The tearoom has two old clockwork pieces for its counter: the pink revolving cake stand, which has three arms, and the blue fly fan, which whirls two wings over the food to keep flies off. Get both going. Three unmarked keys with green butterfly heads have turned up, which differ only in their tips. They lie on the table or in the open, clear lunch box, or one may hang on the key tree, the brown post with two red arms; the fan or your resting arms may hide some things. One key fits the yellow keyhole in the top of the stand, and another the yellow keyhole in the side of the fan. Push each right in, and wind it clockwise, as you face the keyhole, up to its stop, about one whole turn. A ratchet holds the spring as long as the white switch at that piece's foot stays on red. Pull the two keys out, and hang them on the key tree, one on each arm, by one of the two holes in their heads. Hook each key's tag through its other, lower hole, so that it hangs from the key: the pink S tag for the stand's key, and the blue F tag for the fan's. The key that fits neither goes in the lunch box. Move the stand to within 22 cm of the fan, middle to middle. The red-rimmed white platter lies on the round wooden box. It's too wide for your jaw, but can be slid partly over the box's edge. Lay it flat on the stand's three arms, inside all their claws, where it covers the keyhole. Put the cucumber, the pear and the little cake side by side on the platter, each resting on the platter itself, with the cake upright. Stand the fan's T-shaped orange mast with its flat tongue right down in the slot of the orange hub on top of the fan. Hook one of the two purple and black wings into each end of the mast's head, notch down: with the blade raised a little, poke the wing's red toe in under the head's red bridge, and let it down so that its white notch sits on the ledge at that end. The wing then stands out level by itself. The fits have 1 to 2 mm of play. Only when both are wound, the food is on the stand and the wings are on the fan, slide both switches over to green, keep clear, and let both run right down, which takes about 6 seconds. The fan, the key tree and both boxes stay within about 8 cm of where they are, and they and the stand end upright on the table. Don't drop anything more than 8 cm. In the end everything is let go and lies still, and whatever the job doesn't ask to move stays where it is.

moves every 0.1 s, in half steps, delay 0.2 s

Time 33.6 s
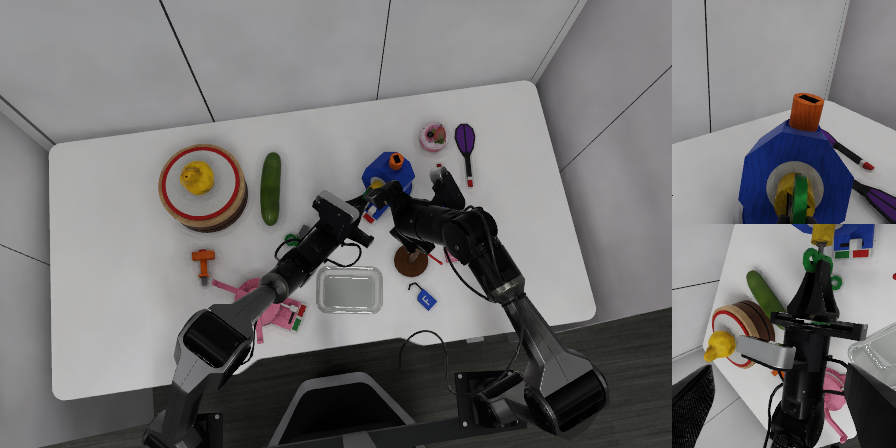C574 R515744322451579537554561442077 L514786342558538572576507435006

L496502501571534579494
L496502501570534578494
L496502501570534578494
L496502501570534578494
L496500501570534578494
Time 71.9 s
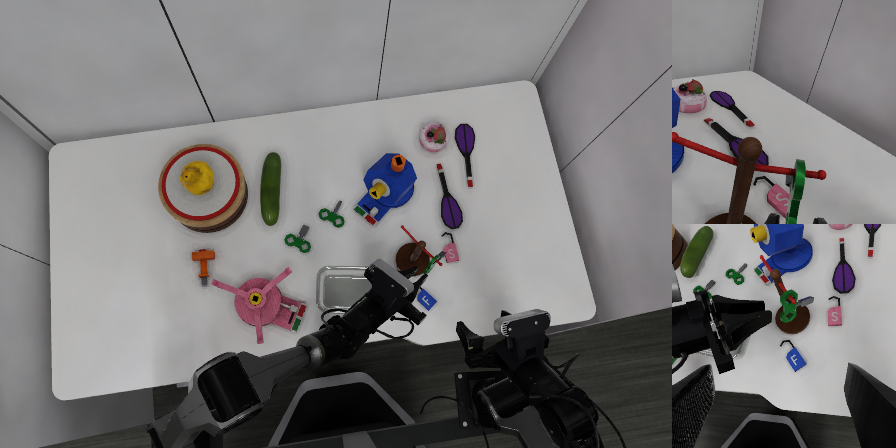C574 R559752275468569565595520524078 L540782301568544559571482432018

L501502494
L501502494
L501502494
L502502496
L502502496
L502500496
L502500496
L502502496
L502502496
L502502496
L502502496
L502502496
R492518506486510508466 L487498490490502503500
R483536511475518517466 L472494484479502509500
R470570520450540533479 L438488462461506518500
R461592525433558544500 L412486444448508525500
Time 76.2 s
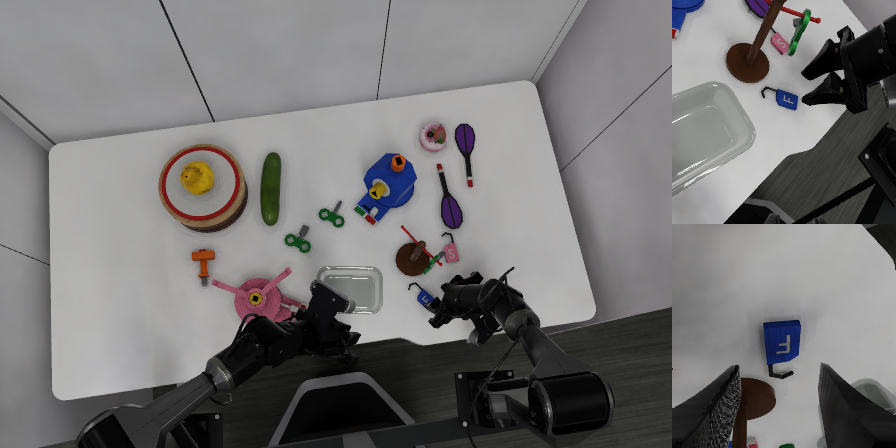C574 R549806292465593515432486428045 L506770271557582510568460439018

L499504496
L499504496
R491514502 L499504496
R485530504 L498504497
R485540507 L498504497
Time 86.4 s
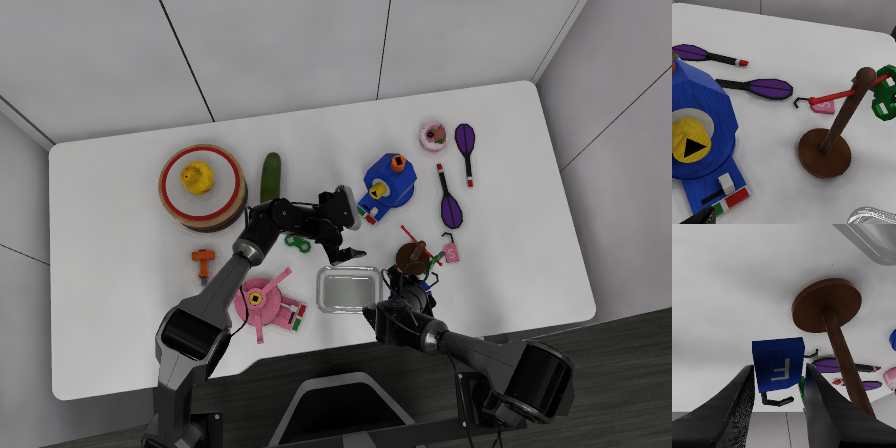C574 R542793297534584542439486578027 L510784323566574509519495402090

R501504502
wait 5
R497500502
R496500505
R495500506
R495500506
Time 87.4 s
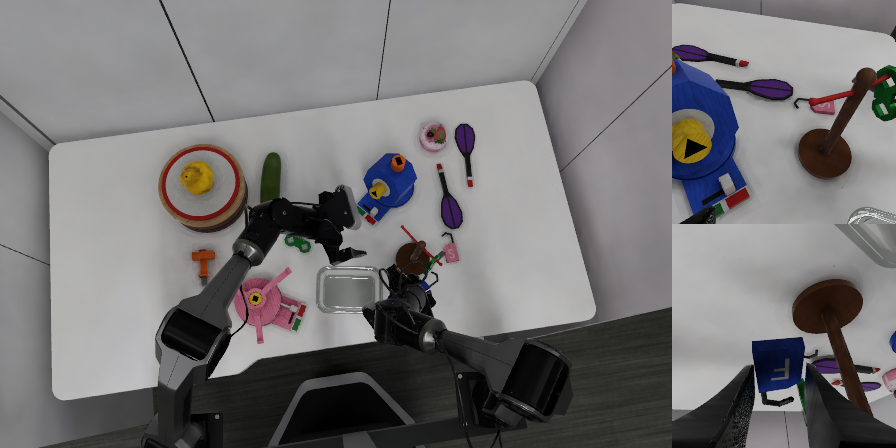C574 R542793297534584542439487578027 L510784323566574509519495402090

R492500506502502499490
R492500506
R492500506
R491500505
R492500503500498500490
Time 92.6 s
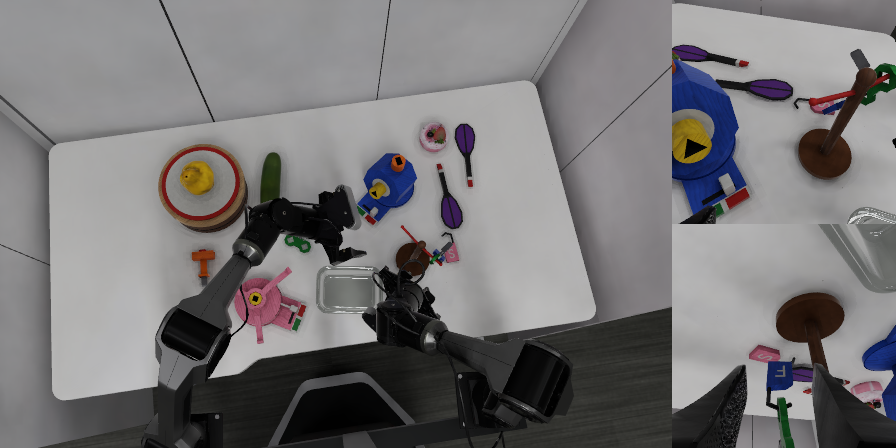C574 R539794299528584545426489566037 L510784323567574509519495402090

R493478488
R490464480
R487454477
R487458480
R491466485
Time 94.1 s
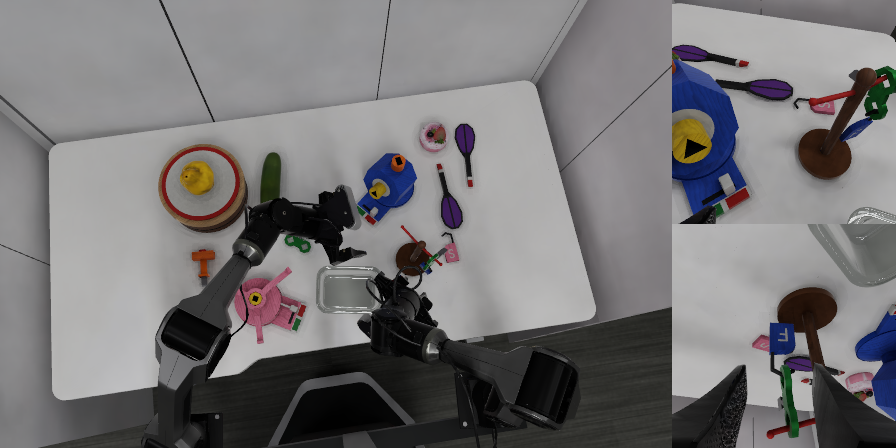C574 R537786295529584546425490566037 L510784323567574509519495402090

hold
hold
hold
hold
hold
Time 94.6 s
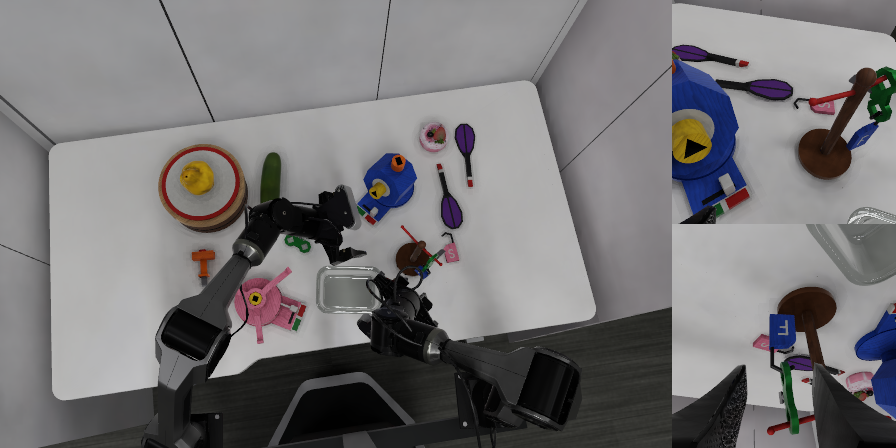C574 R536786295529584546425490566037 L510784323567574509519495402090

hold
hold
hold
hold
hold
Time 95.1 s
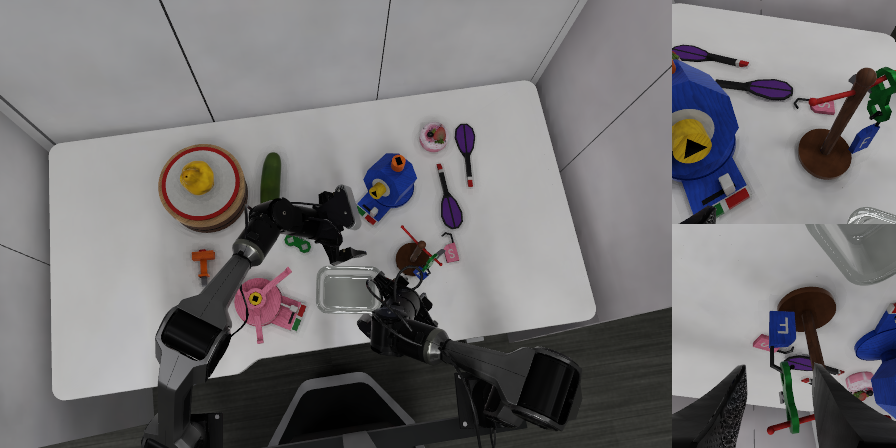C574 R536786295529584546426490566037 L510784323567574509519495402090

hold
hold
hold
hold
hold
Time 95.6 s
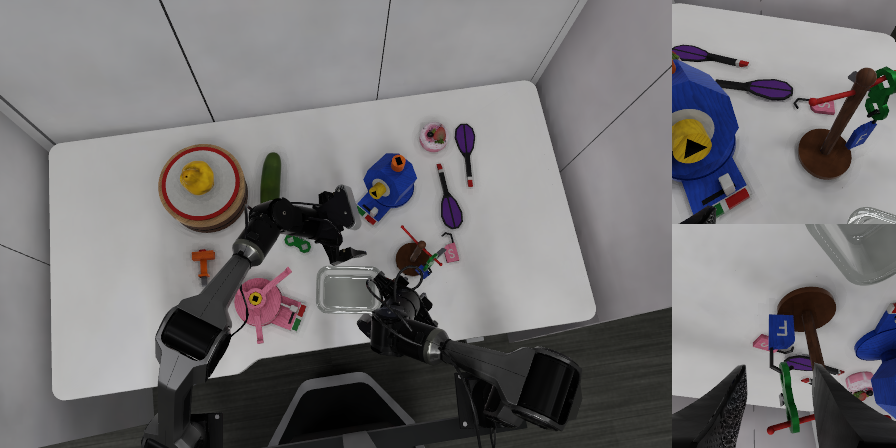C574 R536786295529584546426490566037 L510784323567574509519495402090

hold
hold
L488510501493492508460
L475520504487484515460
L449540509473466531461
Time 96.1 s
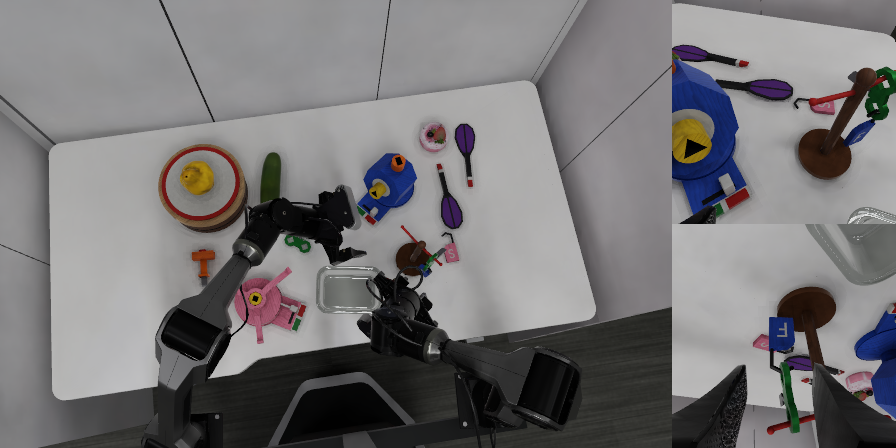C574 R536786295529584546426490566037 L510784323566574509519495402076

L427554513466452544481
L405564520463434554493
L393568522465422560500
L396564522473418554500
L406556522482420549500
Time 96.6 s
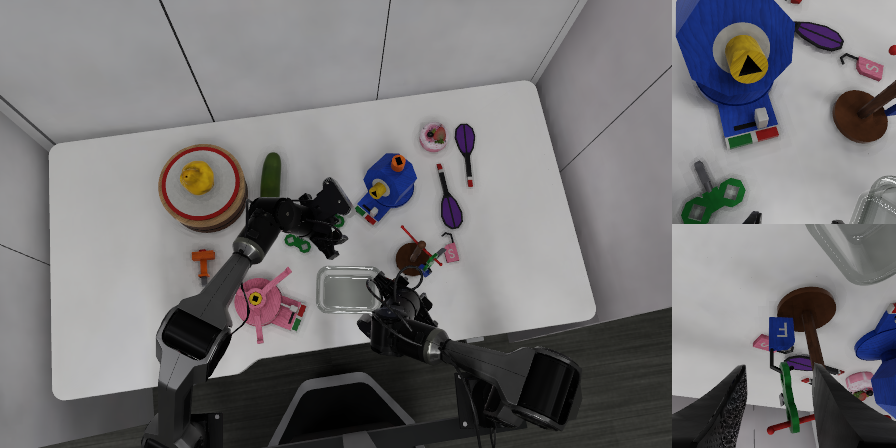C574 R536786295529584546426490566037 L496792326540591510554486417038

L422546520489432539500
L436538519496440531500
L454530515499456521500
L467524513501468517500
L480516507500482510500
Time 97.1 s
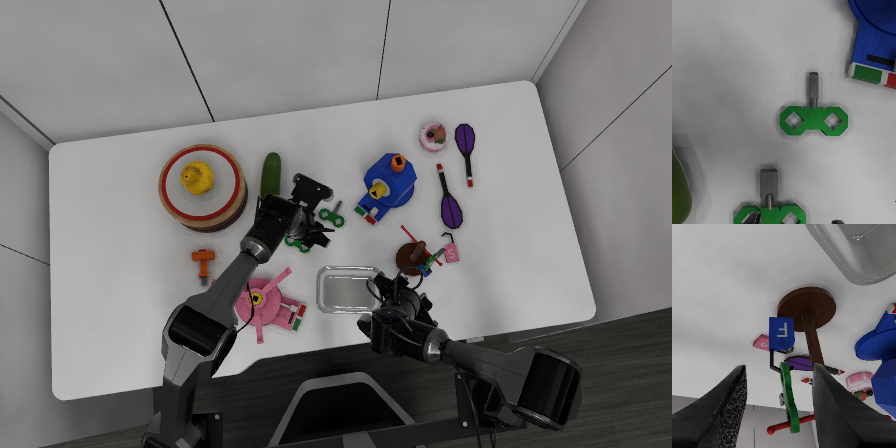C574 R536786295529584546426490566037 L481800329509599512587498451038

L490510503500492507500
L494506502
L497506502
L497506502
L497506502
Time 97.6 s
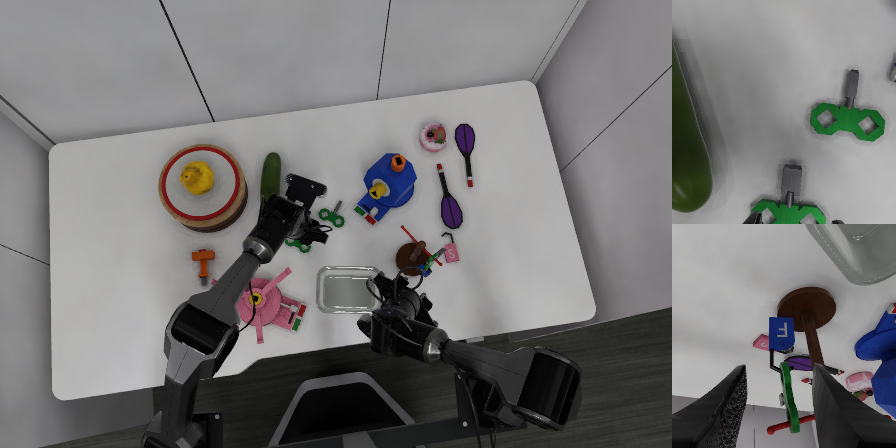C574 R536786295529584546426490566037 L479801330505599513591501458038

L497506502
L497506502
L497506502
L498506501
L498504501
L498504501
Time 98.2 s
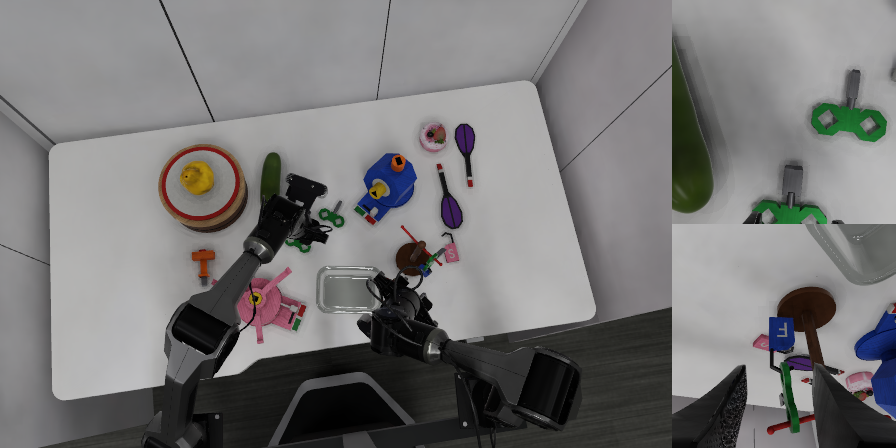C574 R536786295529584546426490566037 L479802330504599513591502458038

L498504501
L498506501
L497504502
L497504502
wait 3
L499520506
L502538509
L503552513
L505560516
L505552516
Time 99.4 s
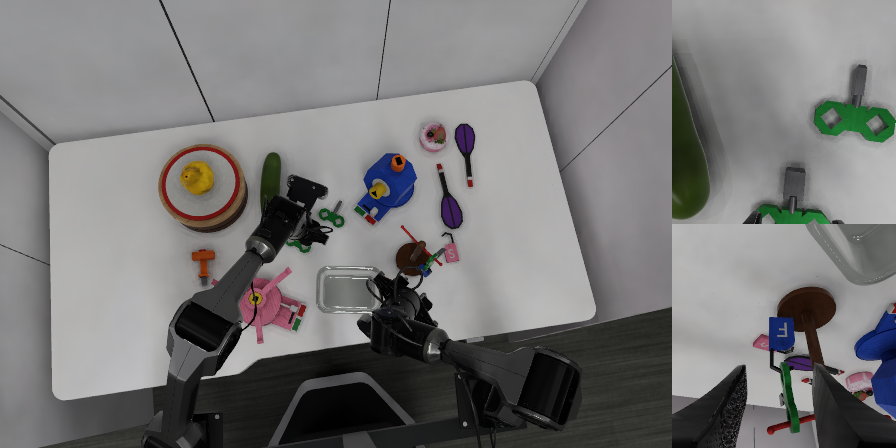C574 R536786295529584546426490566037 L479806330503599512590503457038

L502542516
L501532514
L501524514
L500514513
L499506511
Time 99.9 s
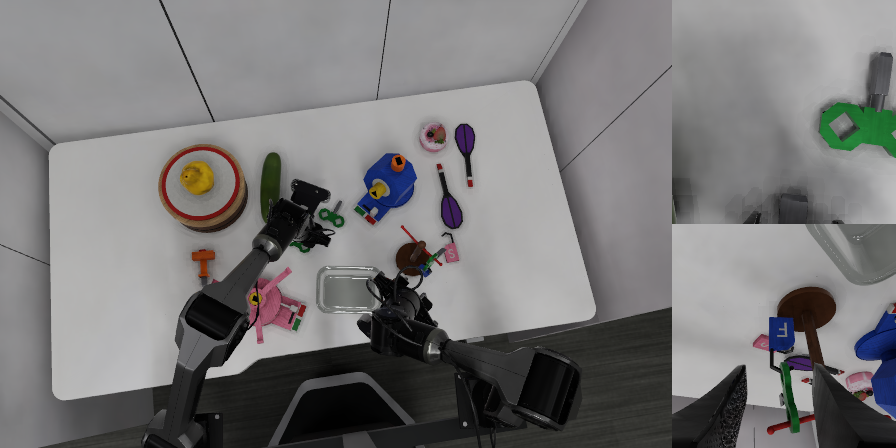C574 R536786295529584546426490566037 L480816331502599511590503457038

L497500510
L497500510
L496500508
L496500508
L498500507
L498500507
L498500507
L498500507
L498500507
L498500507
L496500505
L498500504
hold
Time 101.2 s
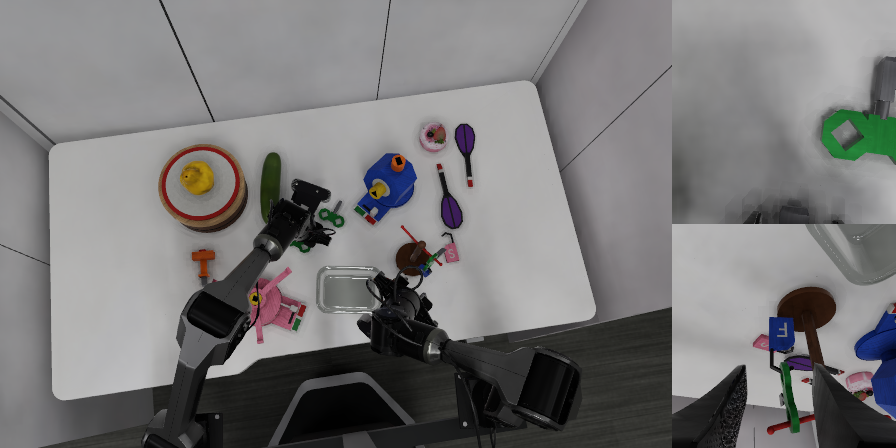C574 R536786295529584546426490566037 L480816333503599513590503457038

hold
hold
L498500501500500500462
L499500498500500500462
L500500500500500500477
L500500500500500500485
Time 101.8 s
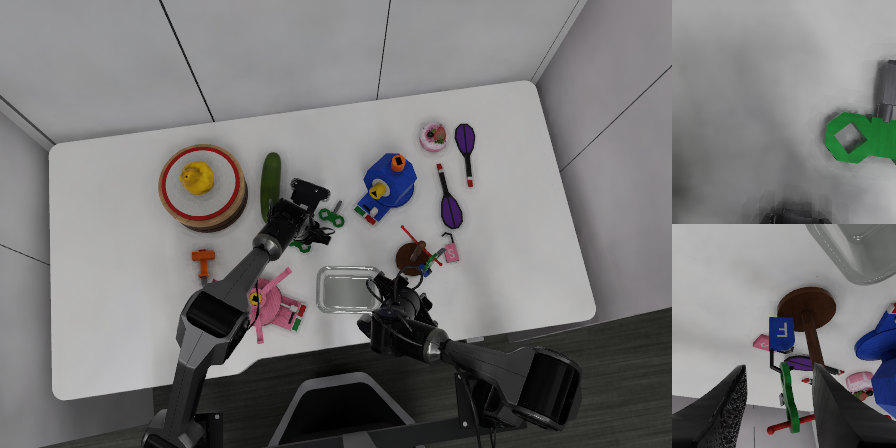C574 R536786295529584546426490566037 L480816333503599513591503458015

L500500500500500500485
L500500500500500500485
L499486498
L499472498
L499466498
L499460498
L500468500
L500478500
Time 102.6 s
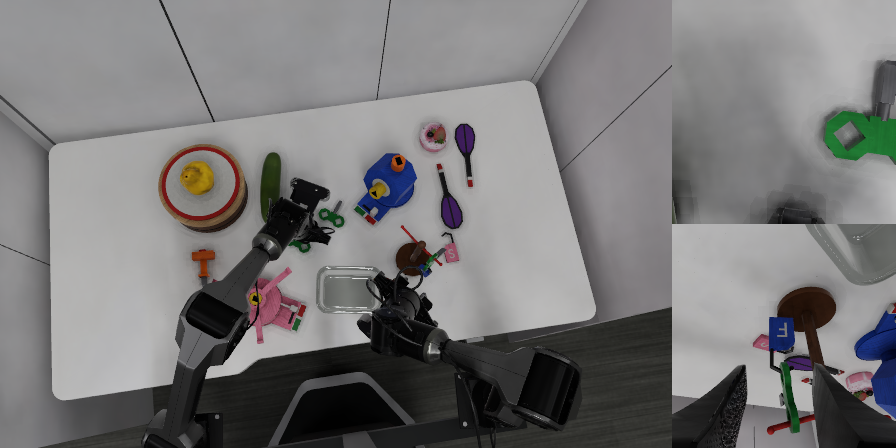C574 R536786295529584546426490566037 L480814333503599513591503458015

L499484498
L500486497
L499488498
L499488498
L500488497
L499488498
L499488498
L499486498
L500488497
L499488498
L499488498
L499488498
L499488498
R501494494499510511500 L508466497507502502490
R500488490497520525500 L514446495511502504490
R500472480495540552500 L531412484519496505490
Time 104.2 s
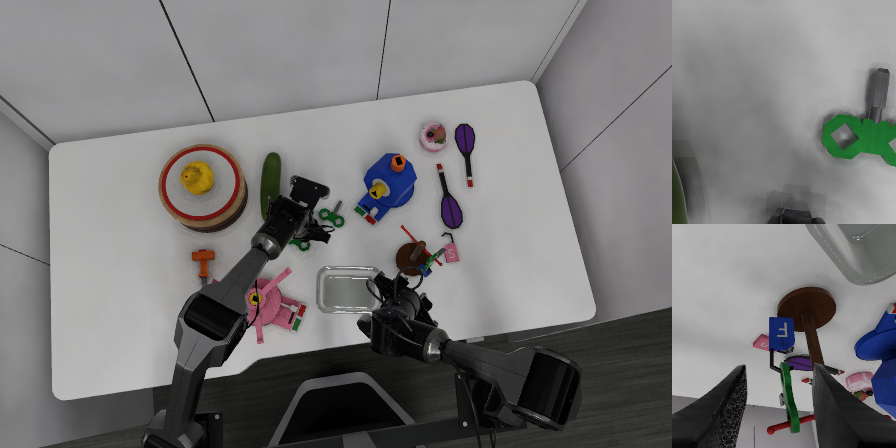C574 R536786295528585545426489566037 L480811333503599514591503458016

R501460472494558570500 L547392469522488506490
R502448463491572587500 L570406436513468497490
R506442455489580597500 L585430410502452486490
R502438450485582602500 L587474383487446483490
R497436450484580603500 L581504369476446485490
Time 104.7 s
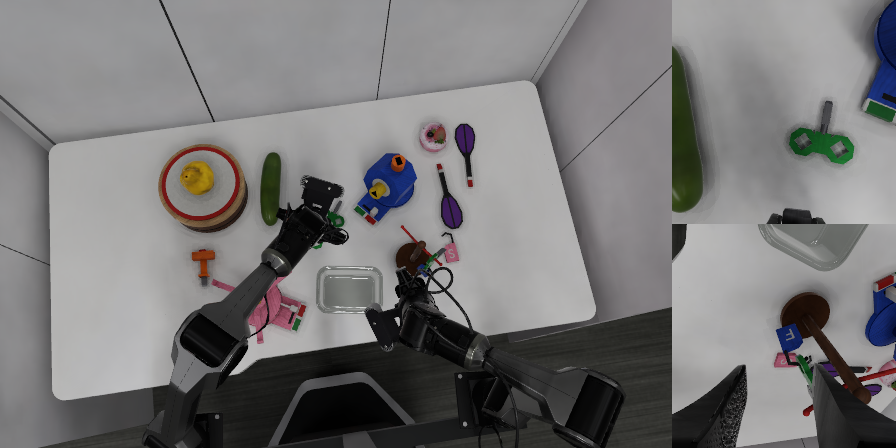C574 R537776288501593536468466588037 L491792327500597526595508471016

R492438453483572596500 L566528379474458495490
R490442457483564589500 L553540391474468499490
R492452466483552573500 L535548420481478502490
R492458470485544562500 L521556441485486504490
R494470479490532546500 L509556465488492504490
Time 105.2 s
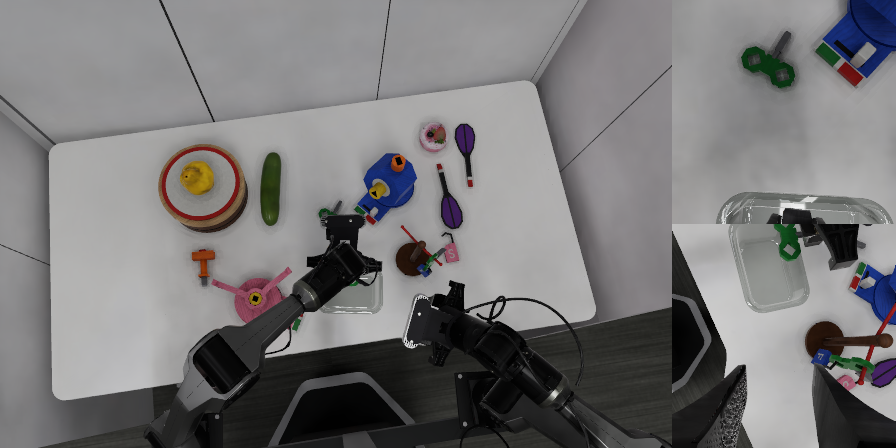C574 R536763278460584537534476591037 L504794306500599515600501498016

R497478487491524535500 L505550481494496502490
R498488497496514521500 L505534491
R497498502497508510500 L505522491
R497502502 L505514491
R498502504 L504512492
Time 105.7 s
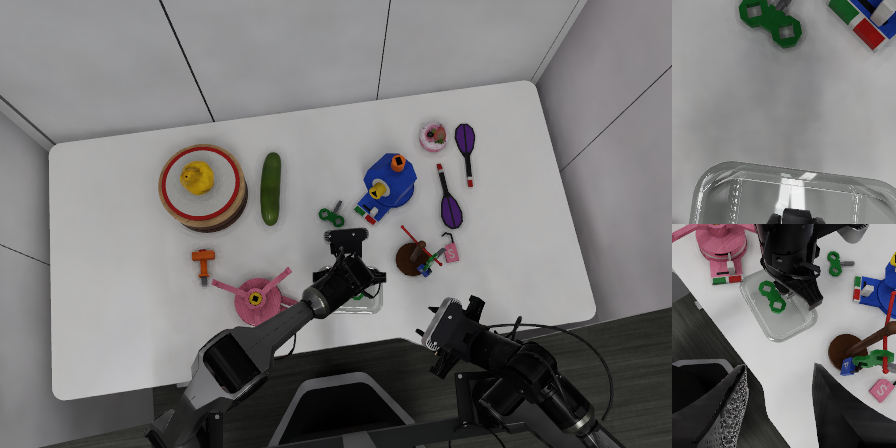C574 R536758275448576539551491585037 L505800303497599512600503502016

R496502505 L503512490
R496502505 L503512490
R498502507 L504512492
R499502508 L504512492
R499504506 L504510492
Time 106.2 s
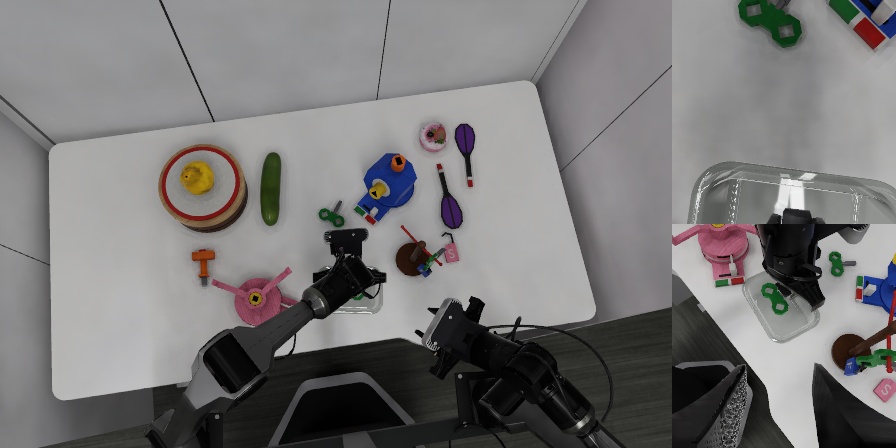C574 R535758274447575539552492585037 L504801303497599512600503502016

R499504506 L504510492
R498502507 L504512492
R498502507 L504512492
R498502507 L504510492
R498502507 L504510492
R499502508 L504512492
R499502508 L506516488496502501490
R499502508 L508520484493504500490
R498502507 L508520484493504500490
R498502507 L507516487
R498502507 L504508492497502500490
R498502507 L502500499500500500490
R498502507 L502502499
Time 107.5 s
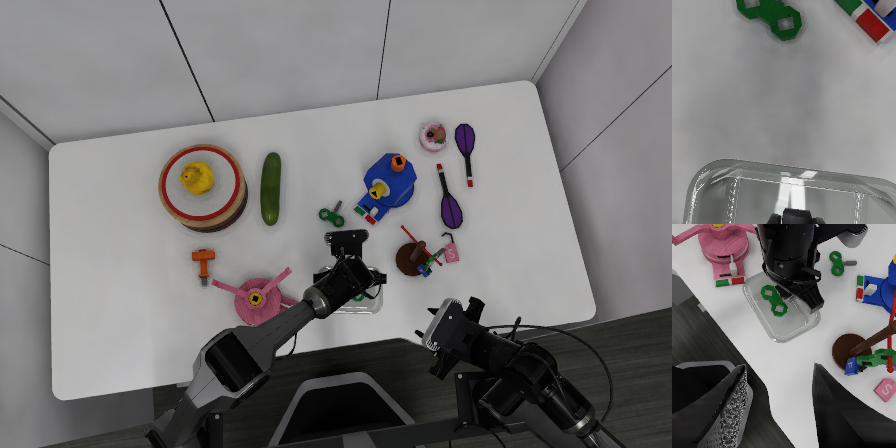C574 R535758274447576539552492585037 L505802302497599510600503501016

R498502507 L502502496
R499502508 L502502496
R499502508 L502502496
R498502507 L502502496
R498502507 L502502496
R498502507 L502502496
R499502508 L502502496
R499502508 L502502496
R498502507 L503502498
R498502507
R498502507
R499502508
R499502508 L502516496496502501490
R498502507 L501530494490502503490
R498502507 L502542493485504504490
R498502507 L502546493482504503490
R498502507 L499540498487502503490
R499502508 L497534500492500503490
R499502508 L497530502
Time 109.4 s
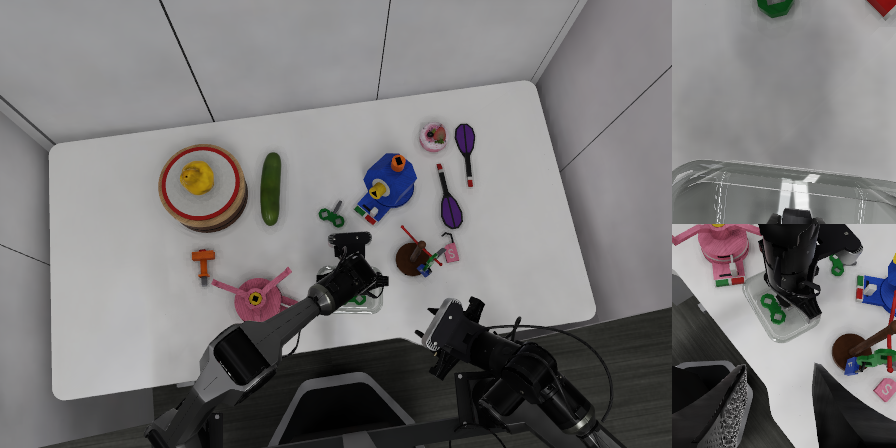C574 R535758274447576539552492585037 L506809301496600503600504499016

R499504506 L498528504
R499504506 L498526504
R501504504 L498526504
R501504504 L498520504
R501504504 L494516502
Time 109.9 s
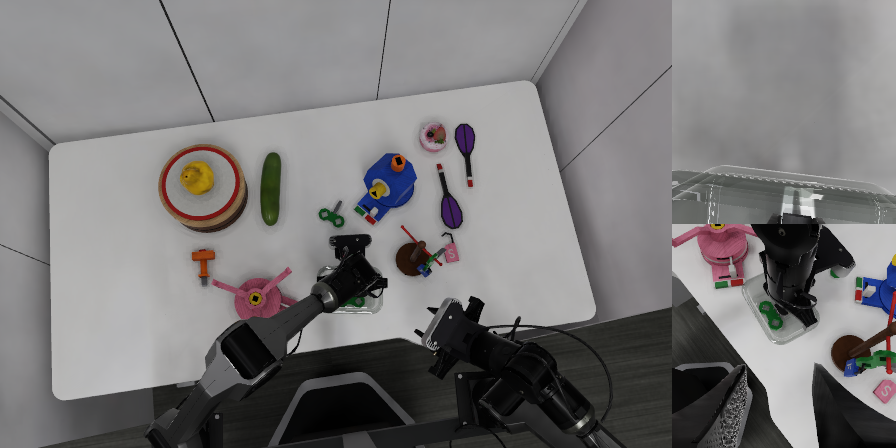C574 R535758274447575540552492585037 L506813300495600502600505499016

R501502504 L494512502
R498502504 L494508502
R498502504 L494508502
R498502504 L494508502
R499502506 L494508502
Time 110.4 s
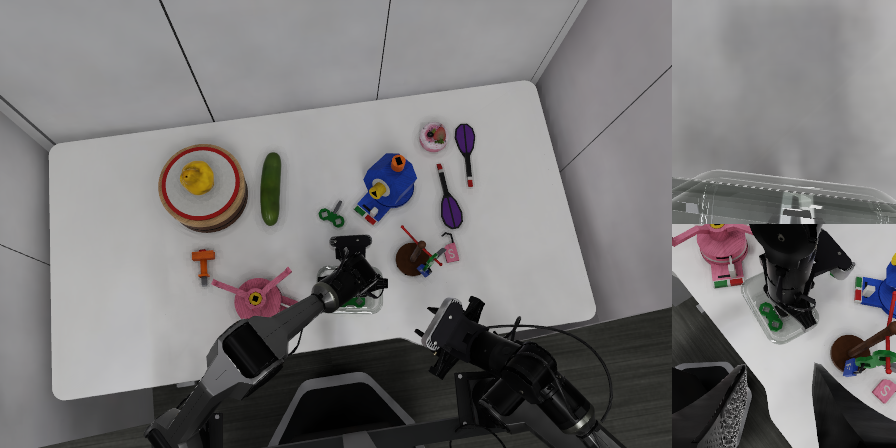C574 R535758275447575540552492585037 L506814300495600502600505499016

R499502506 L494508502
R498502504 L494508502
R498502504 L496506501
R498502504 L497504500
R498502504
R498502504
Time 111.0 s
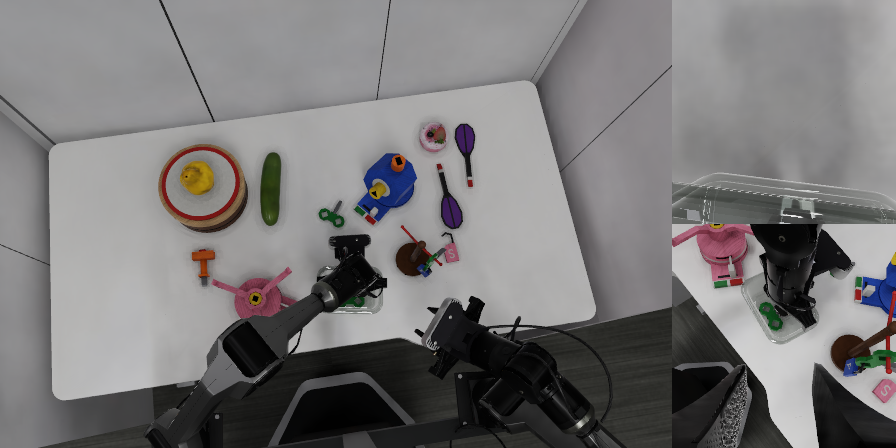C574 R535758275447575540552492585037 L506815301495600502600505500016

R498502504
R500502503
R500502503
R499502506
R499502506
R498502504 L497502500500500500514
R498502504 L497502500500500500512
R500502503 L498502501500500500509
R501502504
R498502504
R498502504
R500502503 L502482499
R498502504 L499462498
R498502504 L499440498
R498502504 L502418499
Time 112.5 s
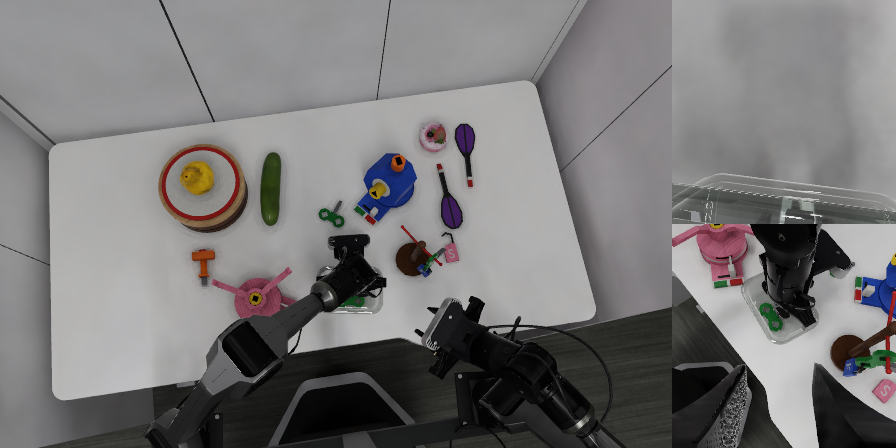C574 R535758275447575540552492585037 L505815301495600501600505500027

R500502503 L504420502
R498502504 L504430499
R499502506 L506454498
R501502504 L505470496
R500502503 L506478498
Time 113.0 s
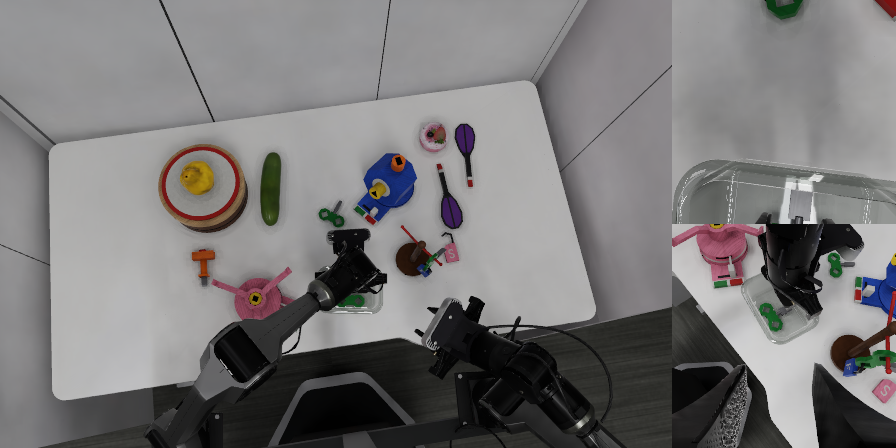C574 R535758275447575540552492585037 L505804301494600502600506500027

R500502503 L506480498
R498502504 L506480498
R498502504 L506480498
R498502504 L508480497
R500502503 L508480497
L506482498
R498502504 L506484498
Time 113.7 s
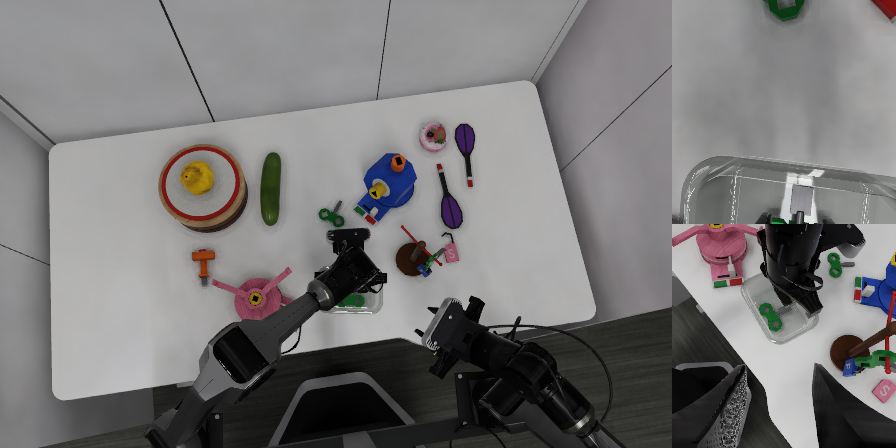C574 R535758275447575540552491585037 L505804301494600502600506500027

R498502504 L506484498
R498502504 L506486498
L506486498
R500502503 L506486498
R498502504 L506486498
L506486498
L506486498
L506486498
L506488498
L504492499
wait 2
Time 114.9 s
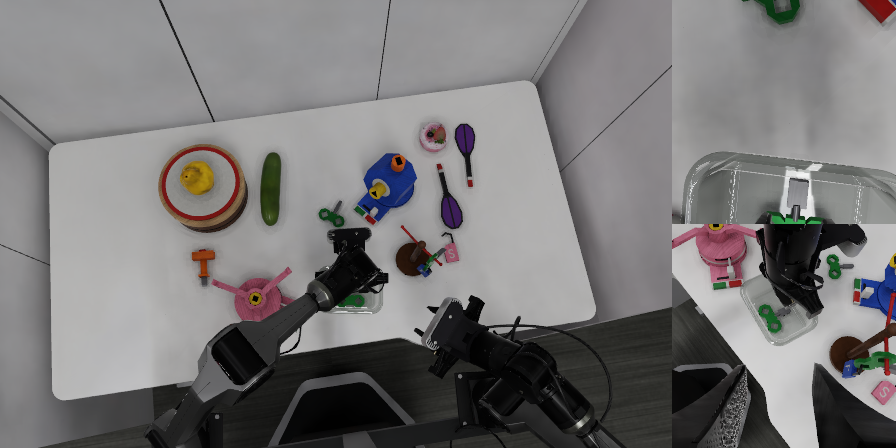C574 R535758275447575540552491585037 L505802301495600502600505500027

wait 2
R496504508492504496494 L492480503502500496500
R492506519484508489494 L485458507504500492500
R482512539471520482500 L466420511508500484500
R474516555463532475500 L448392515511500479500
R463528574461546472500 L430372511518502474500
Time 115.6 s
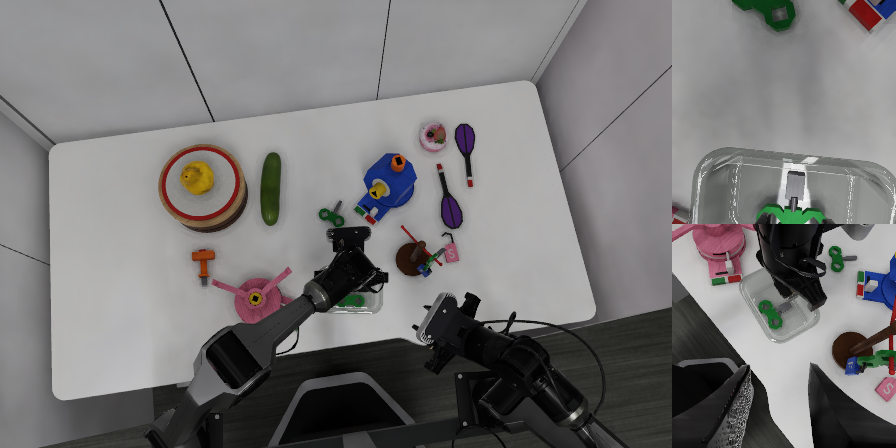C574 R533760278452580536555495583031 L504795301499600504600501499027

R456538584462554471500 L422364507522502470500
R449550595468562472500 L415366495527502469500
R444558601474568472500 L413368486528502471500
R439564607486574475500 L416384476529502472500
R435570613493580478500 L417396471529502475500
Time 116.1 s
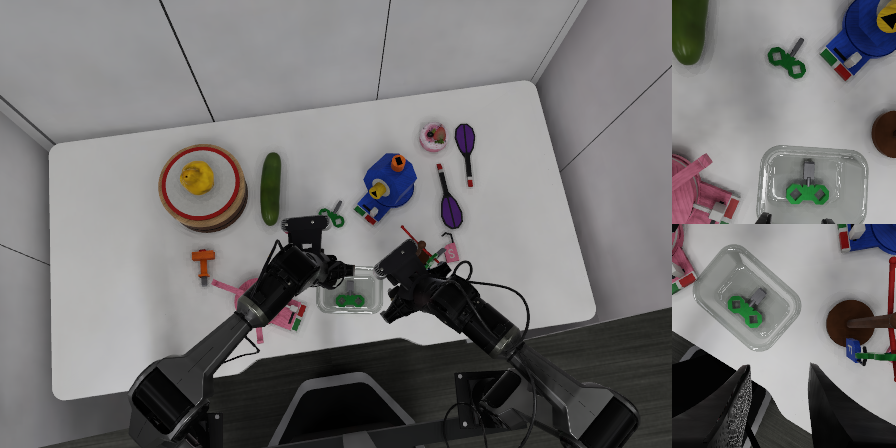C574 R523770295482595524582501558031 L488765301519596518598481497027

R434576614504582482500 L431420470527502479500
R435578616512584486500 L441438472525502483500
R438578613520582490500 L460460480519500488500
R439578615528582494500 L472474486514500492500
R448572606532574498500 L485490497508498497500
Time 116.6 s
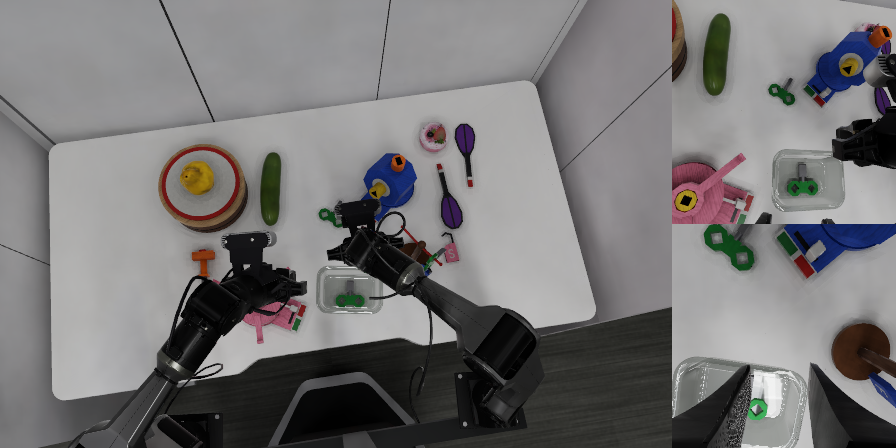C574 R508789319508596527599490506031 L474747294534588534594468490027

R454566598534568502500 L494500502
R465552582532554503500 L498504507
R472540569529544505500 L499506508
R482524549522532503500 L499506508
R490510536517522502500 L499506508
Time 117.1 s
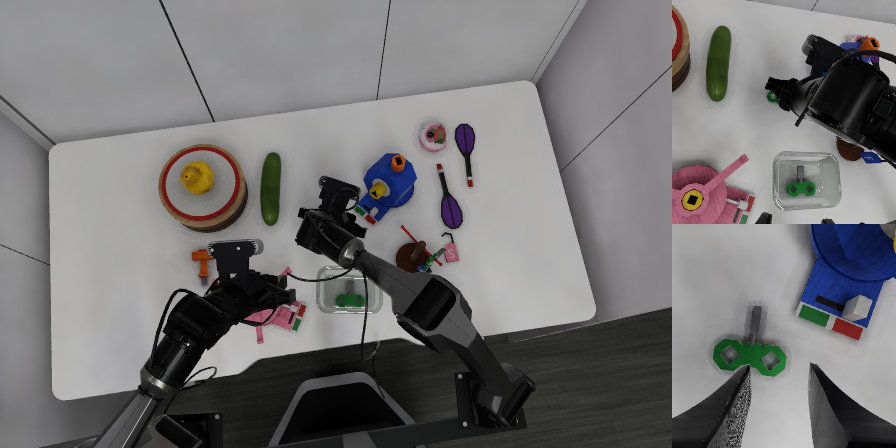C574 R498806338522590539592494461031 L472745292535586537594467489027

R497496520510512500500 L499506508
R502488509507508500500 L499506508
R504484505506504498500 L499504506
R502484503 L498504504
R504484502 L498504504
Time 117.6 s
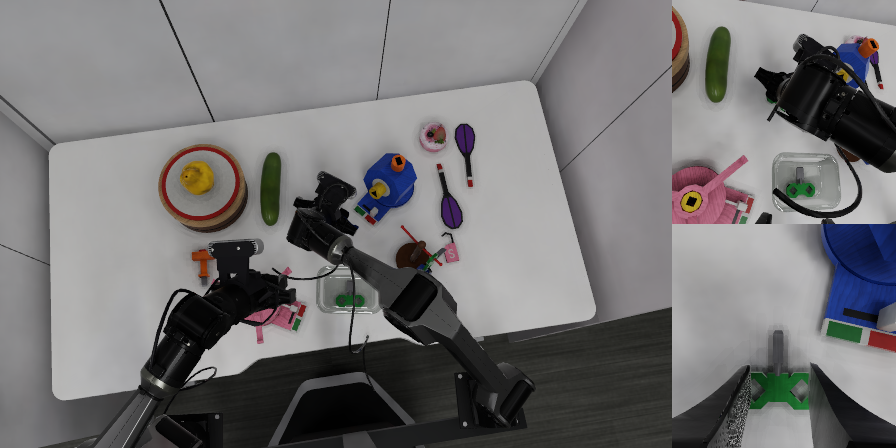C574 R496809343524587543588499453031 L472745293535586537594466489027

R504486502 L500504503
R504486502 L500502503
R504486502
R504486502
R504486502
R504486502
R504488502
R503490500
R500492500
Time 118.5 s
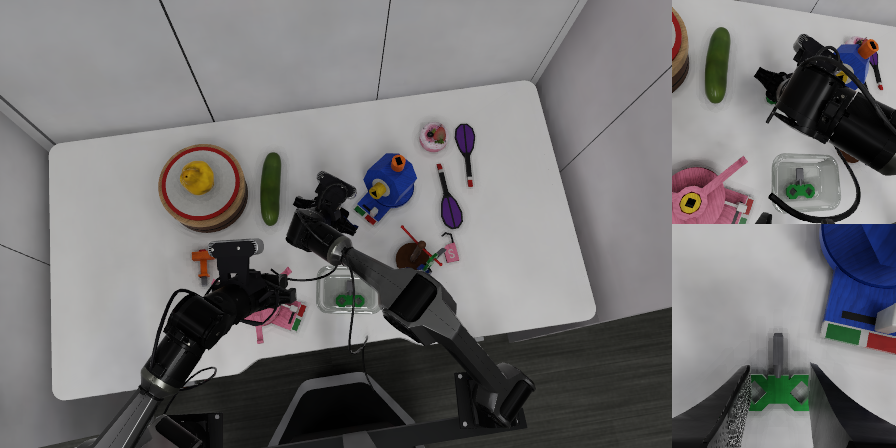C574 R496809343525587543588498453031 L472745293535586537594466489027

R500492500
R500492500
R500494500
R500494500
R500494500
R501494502
R501494502
R501494502
R500494500
R503512510
R506530521498500501500
R508542527
R508548527498498504500
R509542525
R507534522
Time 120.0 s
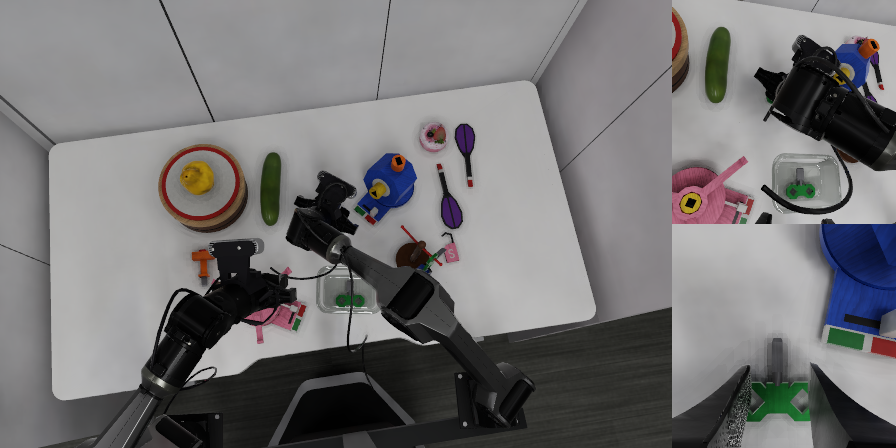C574 R497813345526587543588498452031 L472745293535586537594467489027

R507524512
R506518508
R504510505
R504510505
R504508505
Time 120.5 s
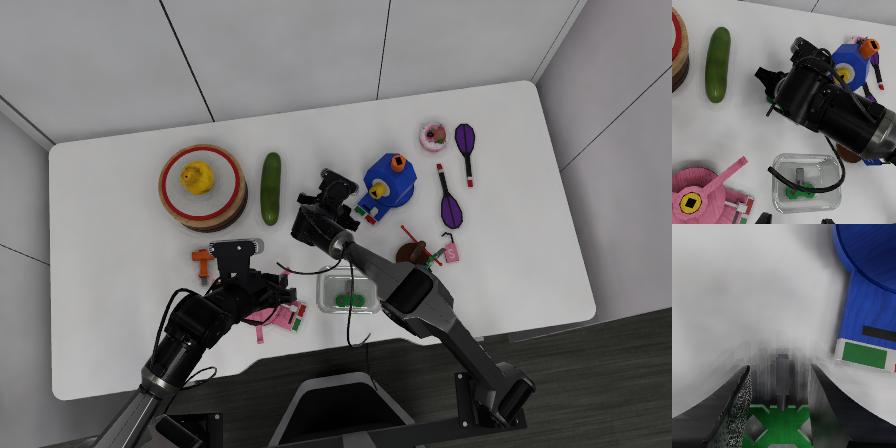C574 R497816347524587543588499453031 L472745293535586537594467489027

R504508505
R504508505
R504508505
R504508505
R505508504
R504506502
R502504499
R503504498
R503504498
R503504498
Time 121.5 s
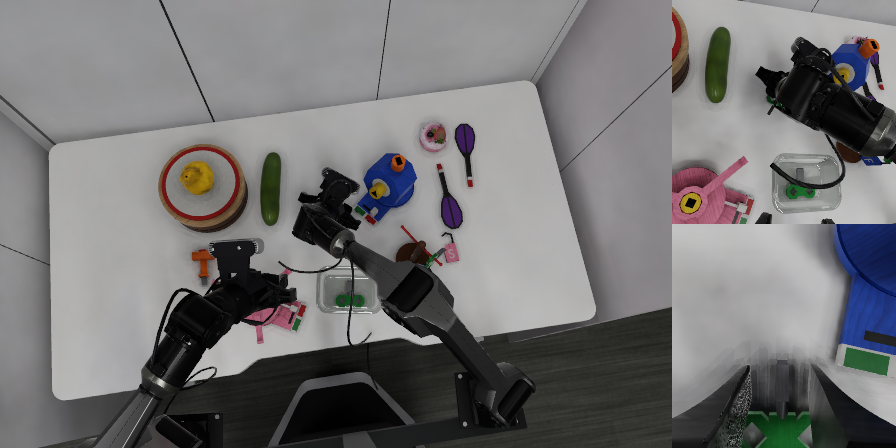C574 R498817348523587543588500453031 L472745293535586537594467489027

R503504498
R503504498
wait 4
R500500500500500500468
R500500500500500500468
R499500498500500500483
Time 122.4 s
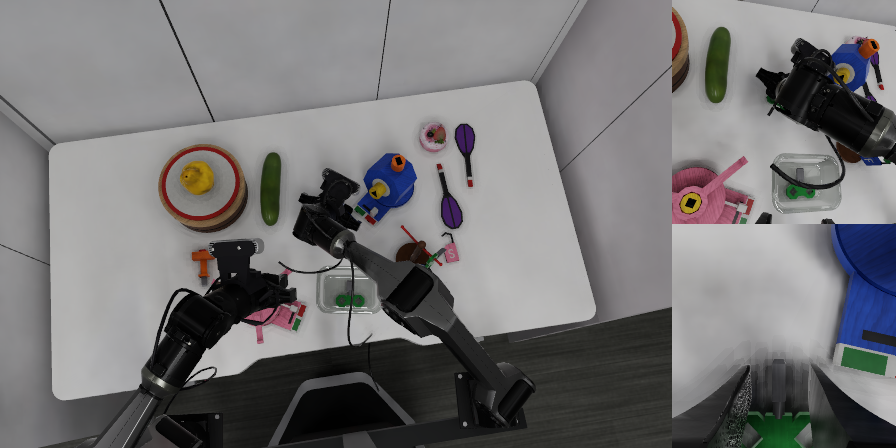C574 R498817347524587543588499453017 L472745293535586537594467489027

R499500498500500500493
R499500498500500500493
R499500498500500500493
R499486498
R499472498
R499466498
R497460500
R497466500
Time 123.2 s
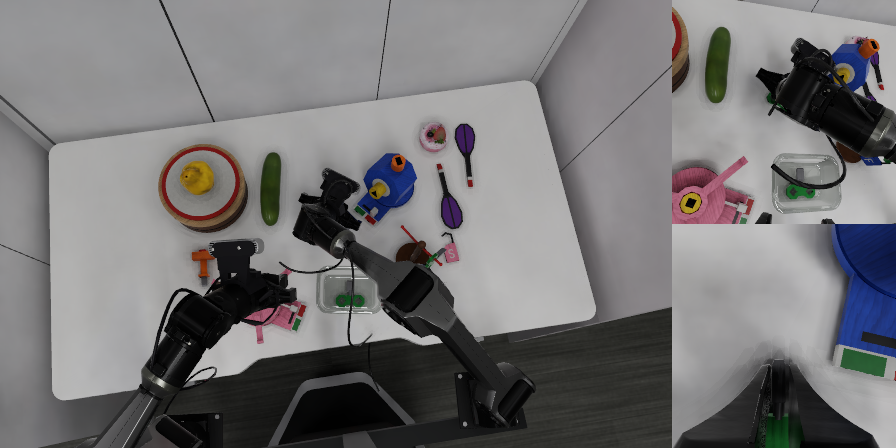C574 R498816348524587543589498454007 L472745293535586537594467489027

R496474498
R494480499
R494482499
R494482499
R494482499
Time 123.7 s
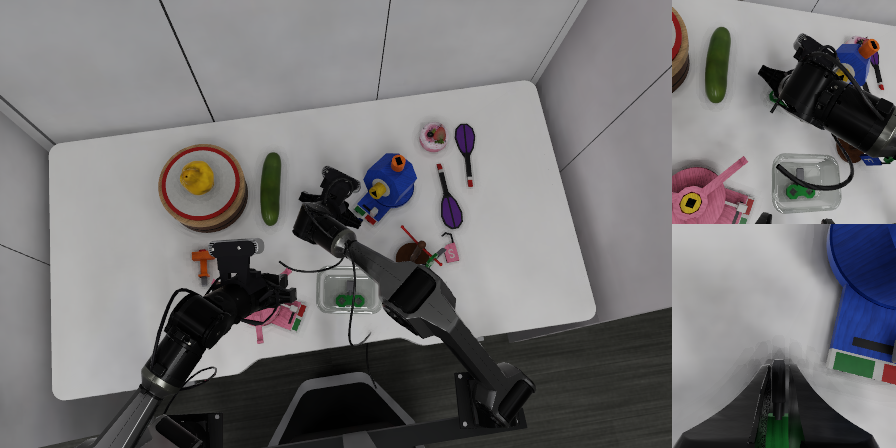C574 R499814348524587543589498455007 L472745293535586537594467489027

R494482499
R494482499
R493482498
R494484499
R494490499
R496494498
R496496498
R496496498
